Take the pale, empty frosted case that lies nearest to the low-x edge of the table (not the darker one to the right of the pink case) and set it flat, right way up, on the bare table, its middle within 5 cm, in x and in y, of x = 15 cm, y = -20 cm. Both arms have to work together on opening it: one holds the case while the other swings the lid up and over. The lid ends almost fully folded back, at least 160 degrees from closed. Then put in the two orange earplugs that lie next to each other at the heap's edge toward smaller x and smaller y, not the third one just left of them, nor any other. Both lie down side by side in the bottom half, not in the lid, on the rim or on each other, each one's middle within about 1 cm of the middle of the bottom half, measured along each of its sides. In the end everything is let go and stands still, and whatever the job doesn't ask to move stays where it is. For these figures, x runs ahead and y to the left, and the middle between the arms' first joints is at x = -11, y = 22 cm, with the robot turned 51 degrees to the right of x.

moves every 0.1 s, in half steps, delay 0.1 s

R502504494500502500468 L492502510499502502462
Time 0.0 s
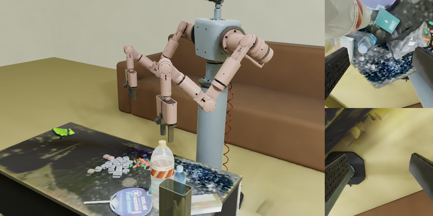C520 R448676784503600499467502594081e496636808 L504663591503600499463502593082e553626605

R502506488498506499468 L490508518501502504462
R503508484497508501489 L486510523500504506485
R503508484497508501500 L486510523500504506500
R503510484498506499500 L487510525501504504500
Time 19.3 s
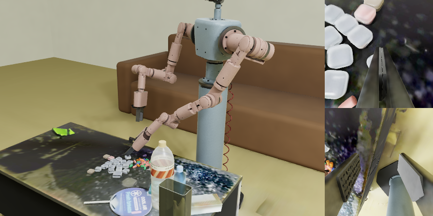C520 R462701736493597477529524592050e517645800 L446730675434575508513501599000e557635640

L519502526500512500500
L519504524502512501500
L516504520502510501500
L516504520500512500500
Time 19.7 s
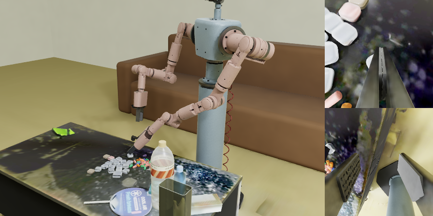C520 R462701736493597477529524592050e517645800 L450730681435574513520500598000e559636639

L518504521501516498500
L520504522501516498500
L516502516500512500500e513508494
L517502519500514500500e514508496
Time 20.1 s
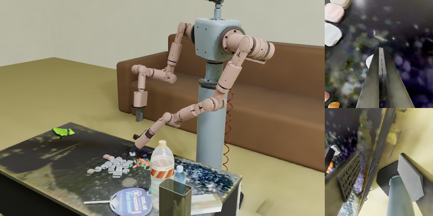C520 R462701736493597477529524592050e517645800 L453730686437574521531501595000e560637636

L520504522503516499500
L520504522501518498500
L514502513500512500500
L514502513500512500500e510506497
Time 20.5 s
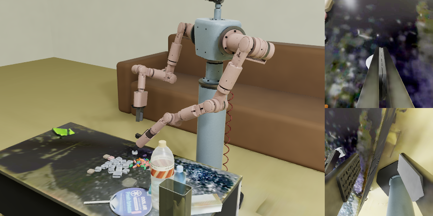C520 R462701736493597477529524592050e517645800 L456730690439574528542500591000e561638634

L517502519500518500500e508504496
L520502522503516497500
L514502513501510498500
L512502513500512500500
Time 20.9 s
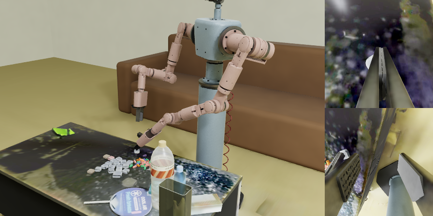C520 R462701736493597477529524592050e517645800 L459730694443574535552500585000e561638632

L517502519500518500500e499500496
L519504519500520500500e499500497
L514504513503508497500
L513502511501508498500
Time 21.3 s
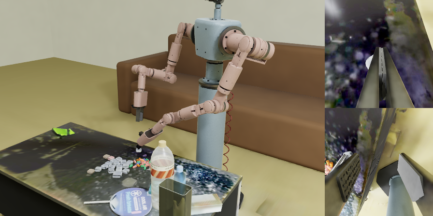C520 R462701736493597477529524592050e517645800 L462730698447574541562501578000e560638630

L514502513498514499500
L514502513500514500500
L511502510501512498500e504502508
L510504508501510498500e510506514
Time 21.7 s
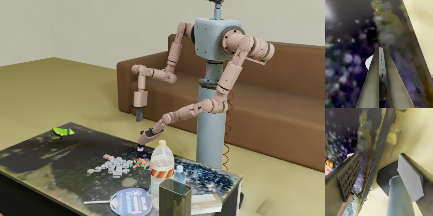C520 R462701736493597477529524592050e517645800 L464730701451574546570502571000e558636629

L512502513503504497500
L511502510501506498500
L509502510500508500500
L506502506500508500500e504502512
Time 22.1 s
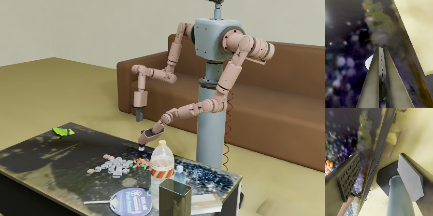C520 R462701736493597477529524592050e517645800 L466730704454574549574501568000e559637631

L509502505501506498500e511506518
L509502510501502496500
L508504507501504498500
L507504505500506500500
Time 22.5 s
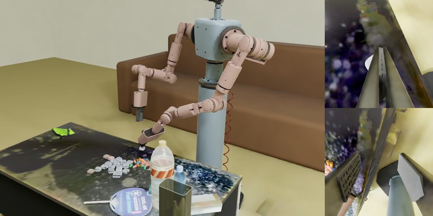C520 R462701736493597477529524592050e517645800 L467730705457574551577501564000e559637632

L506502502e507504511
L506502502498502499500e510506514
L509504505501502498500
L507502505
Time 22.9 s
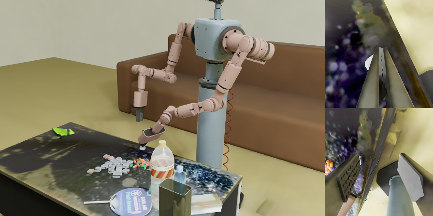C520 R462701736493597477529524592050e517645800 L468730706458574552578501562000e560637634

L506502502
L506504502
L506504502
L506502502
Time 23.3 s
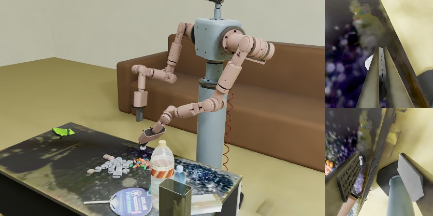C520 R462701736493597477529524592050e517645800 L469730707458574552579501562000e560637634

L506502502
L508504503e509504511
L506504502e509504511
L507504505
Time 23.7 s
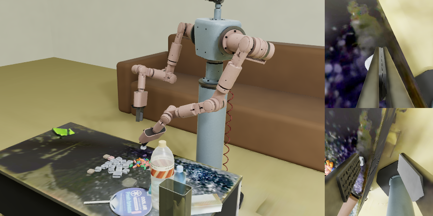C520 R462701736493597477529524592050e517645800 L469730708458574552579501561000e561638635

L506502502
L504502499
L503504499
L503504499
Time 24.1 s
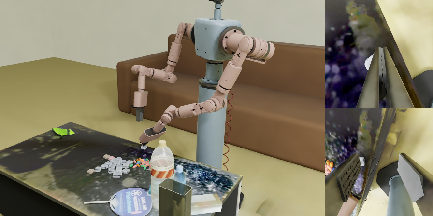C520 R462701736493597477529524592050e517645800 L470730708458574552579501561000e562638635

L500500500
hold
hold
hold
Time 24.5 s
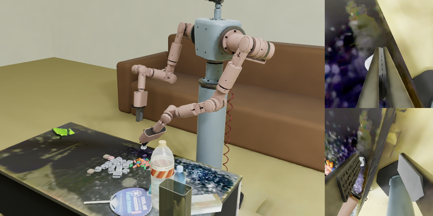C520 R462701736493597477529524592050e517645800 L470730708459574552579501561000e562638635

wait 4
L500490500
L500480500
L506480494500500500540
L512478489500500500540
L516480484500500500534
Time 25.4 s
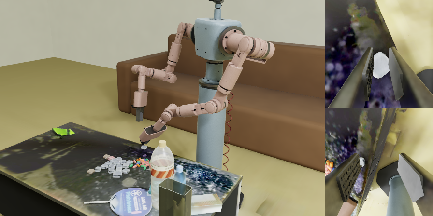C520 R462701736493597477529524592050e517645800 L471727707459575552579500562029e564640634

L516480484499500502513
L511490491
R501506490503500499500 L510494495502498501500
R503512478e489494488 L510490495502496501500
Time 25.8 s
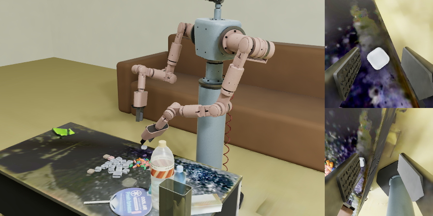C520 R462701736493597477530524593050e517645799 L474724705458575552579501562052e568642630

R505512472503500499500e491492484 L511490493501496503500
R505512474504500499500 L511490493501496503500
R505512474 L513492492501496503500
R505512472503500499500 L513490494501496503500
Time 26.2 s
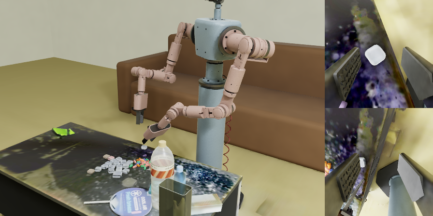C520 R463704732494598480530521593050e515643796 L476722704456574551577501564052e573645629

R507514475505500498500 L513492494502494501500
R504508482 L508494496
R504506482 L510494497501498503500
R503510478503500499500 L510492495503496503500
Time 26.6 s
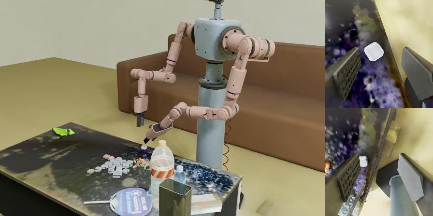C520 R464706728495598482530519593050e515642791 L478720703454573551575501566052e578647629

R505514474 L513492492503494503500
R505514472503500499500 L513492492503492503500
R507514473504500499500 L515492494503494503500
R505512472 L514492496503494503500
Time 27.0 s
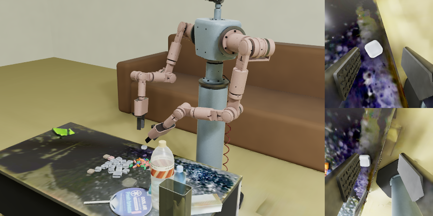C520 R465709723495599485531516594050e515641787 L481719701451571550572502569052e584649628

R505512472503498499500 L515492494503494503500
R503508484 L510496497
R503508484503500499500 L510496497502496501500
R505514480 L510492495504494501500
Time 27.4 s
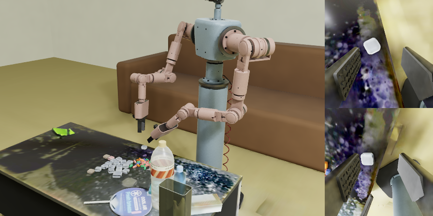C520 R466712719496599487530514594050e514639782 L483718701448570549570502571052e590650629

R505514474504500499500e485484482 L513492494503492503500
R504516476e481482481 L515492494503492503500
R502514475504498499500 L516492497503494503500
R506514477 L514492496503494503500
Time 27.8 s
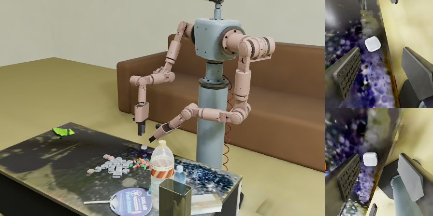C520 R467715715497599490531511595050e512636779 L486716699444568548566501575052e596652630

R504512476503500499500 L512492496501494503500
R503510484 L510494497e515502494
R502510488 L508494496502496501500e511502491
R501514492503500499500e482488498 L508496494501496503500
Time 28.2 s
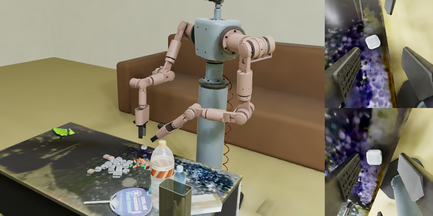C520 R468718711498600491530509595050e511633774 L488715698442567546563501578052e601652631

R502516494e478486497 L508494496503496503500
R498512495 L509496499504496501500
R499512496 L507496498502496501500
R500512494502500501500 L505494498501496503500
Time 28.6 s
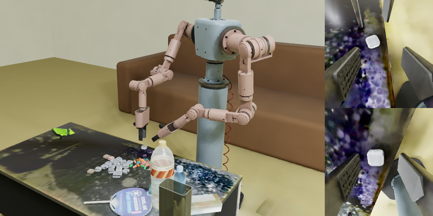C520 R468721709498600492531508595050e509631773 L490714698440565546561501579052e604653632

R499510496 L505494498
R502508494 L504496499e506500494
R501508496e486490497 L503496499502496501500
R501508496503500499500e482488498 L503498497
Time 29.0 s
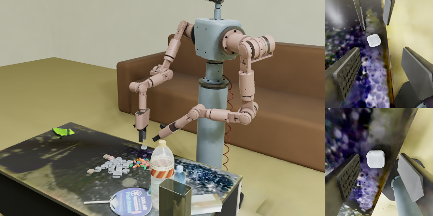C520 R468723709498600493531507595050e509630772 L491714696438565545559501580052e607653632

R499506497 L504498499e506500494
R498504495 L503496499
R499504496 L503496499501498503500
R501504496 L501496498
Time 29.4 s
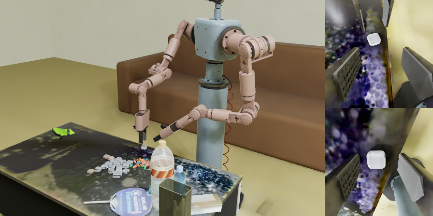C520 R468725708498600494531506595050e507628771 L492713696437564544558501581052e608653632

R501504498 L503498499
R499504497 L502496501
R499504497e487492500 L502496501
R501504498e487490500
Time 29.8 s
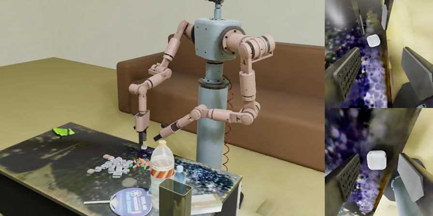C520 R469726708498600494531506595050e506628771 L492713697437563545558501581052e610653632

R498504499 L501498498501498503500
R501504498 L501498498
R501504498 L503498499
R501504498 L502496501
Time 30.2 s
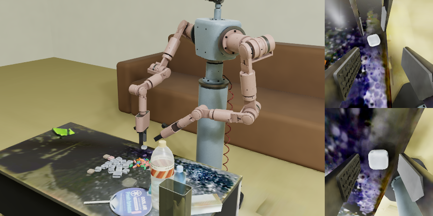C520 R469726707498600494531506595050e505627770 L493713696436563544558501582052e611653632

R499504497503500499500e491488490 L503496499500498500500
R499502497e490486492
R499498496 Le497500490
Le496500488
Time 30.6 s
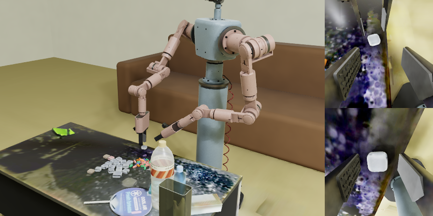C520 R468727707499600496531504595050e504625769 L493712696436563544556500583052e612653633

hold
hold
hold
R499504497500498500500
R499508497500496500500
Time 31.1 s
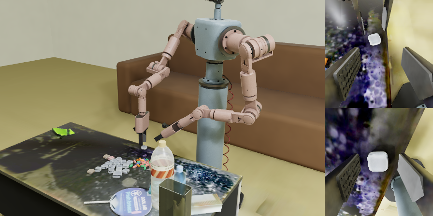C520 R468727707499600496531504595050e504625769 L493712696436563543556500583052e611653632

R499508497500496500500
R499506497
R499504497500496500500
R499504497
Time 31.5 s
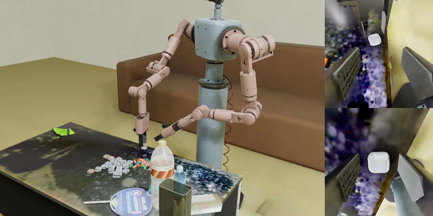C520 R469729707499600496529504596050e503624768 L493712696435563543556500583052e611653632

R500506500500496500500
R501504498
R499504497500496500500e490486492
Re490486492
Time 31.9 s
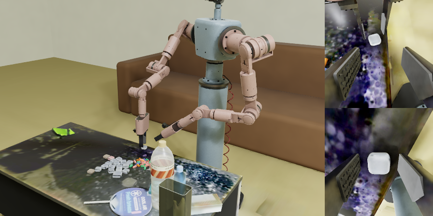C520 R469730706499600496526504596050e503623767 L493712696435563543556500583052e611653632

R496502501
R498504499
R500506500
R500504500
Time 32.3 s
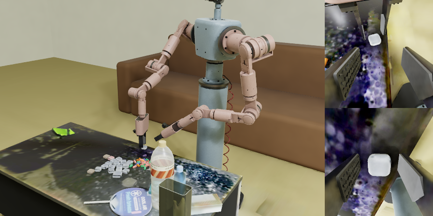C520 R468731706499600496525504597050e502621766 L493712696435563543556500583052e611653632

hold
R500502500
R500504500
hold
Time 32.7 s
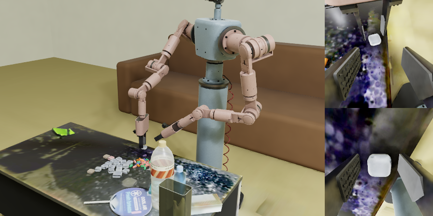C520 R468732706499600496525504597050e502621766 L493712696435563543556500583052e611653632

R500504500
Re495488490
Re497490490
Re499492491
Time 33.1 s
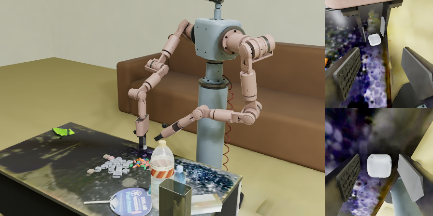C520 R469732706499600495525505597050e501620766 L493712696435563543556500583052e611653632

Re501494492
Re503496491
Re503496491
Re501494490
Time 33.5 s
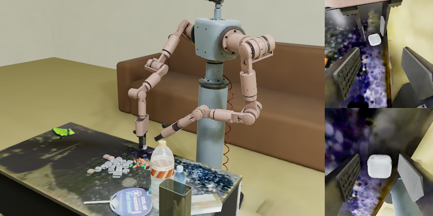C520 R468732706499600496525505597050e501620765 L493712696435563543556500583052e611653632

Re503494492
Re503496491
Re503496491
Re503494491
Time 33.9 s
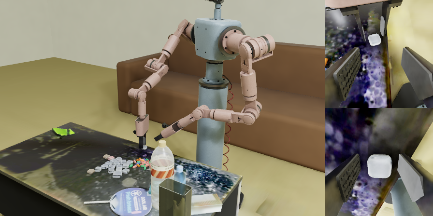C520 R468732706499600496525505597050e501620766 L493712696435563543556500583052e611653632

Re501494492
Re503494492
Re503496491
Re503496491
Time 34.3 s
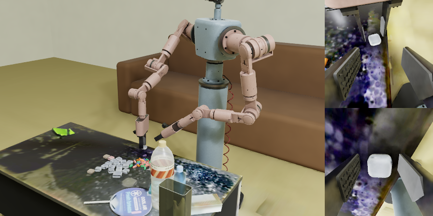C520 R468732706499600496525505597050e501620766 L493712696435563543556500583052e611653632

Re503496491
Re503494492
Re501494492
R498502499e497490490
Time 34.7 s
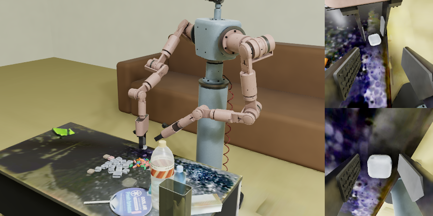C520 R468732706499600495525505597050e501620765 L493712696435563543556500583052e611653632

R498504499e498488489
R498502499500500500495
R498500499500500500495
R500498500500500500493
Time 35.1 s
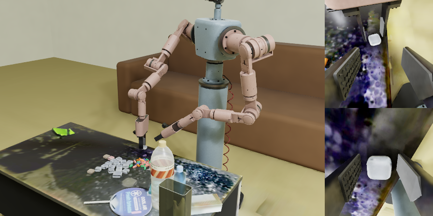C520 R468733706499600496525504597046e500619765 L493712696435563543556500583052e611653632

R500498500500500500493
R500500500500500500493
R500500500500500500493
R500500500500500500493
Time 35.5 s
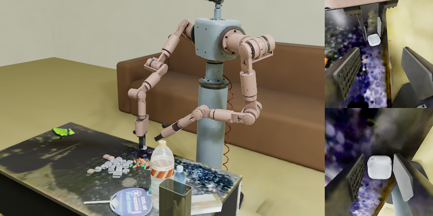C520 R468732706499600495525505597035e500619765 L493712696435563543556500583052e611653632

R500500500502500501493
R500500500502500501493
R500500500500500500495
R500500500500500500495
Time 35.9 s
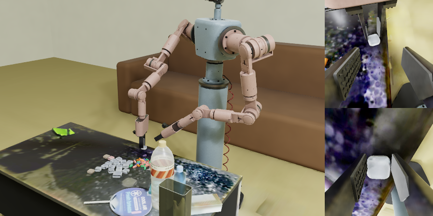C520 R468732706499600496525504597032e500618764 L493712696435563543556500583052e611653632

R499502502500500500506
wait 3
R503488499
R504476499499502497500
R506472502499504497500
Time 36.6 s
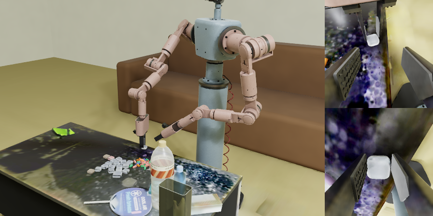C520 R469731705499600495525505597032e501619765 L493712696435563543556500583052e611653632

R503480503
R513484500499508497500
R520484498498514495500
R522484499498514495500
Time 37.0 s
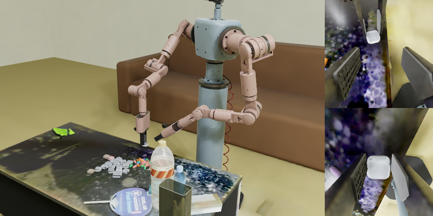C520 R471726705501600494531505595032e501623769 L493712696435563543556500583052e611653632

R517488500499512496500
R517490500499512496500 L497504501
R520490498498512495500 L494506504
R519490500498512495500 L494508504
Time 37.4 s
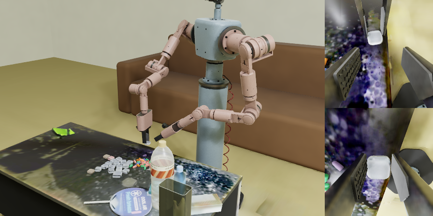C520 R474723704504600493540505592032e502625772 L493713696436563544556501583052e611653632

R516492501498510495500 L494506504
R515492499498508495500 L497506503
R513494500499510497500 L497504503
R511494500499508497500 L495504502
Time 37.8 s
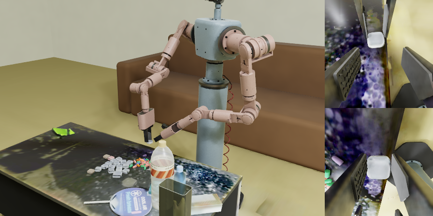C520 R478721704506599491547505588032e503628774 L493714697436563544557500582052e610653633

R511494500499506497500e495500509 L495504502
R511494500499508497500e493500508 L497502503
R508496501499506497500 L497502501
R506496500499504497500 L497504501e493500491
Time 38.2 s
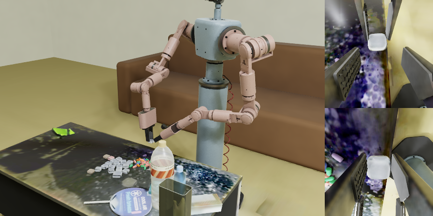C520 R480720704508599489552505585032e503628776 L492715698436563544557500582052e609653633

R506496500501504498500 L497504501e493500491
R507496498501504498500
R506496500499504497500 L497502501
R504496499
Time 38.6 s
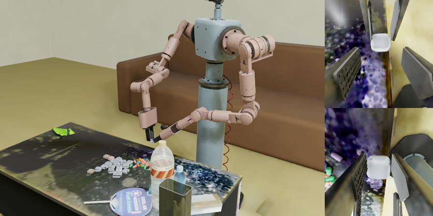C520 R481720704509599489554504584032e503629776 L491716697435563543556500583052e608653632

R504498499500504500500 L497500501
L497502501
L497504503
L497504503
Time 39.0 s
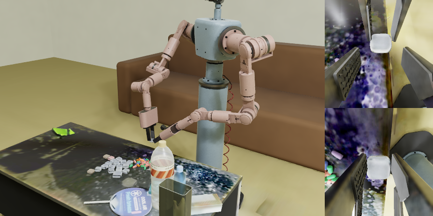C520 R482719704509599488556504583032e504629777 L491716697436563544556501583052e608653632

L497502503
Re490494505 L497502501
Re488494504 L497502501
L497504503
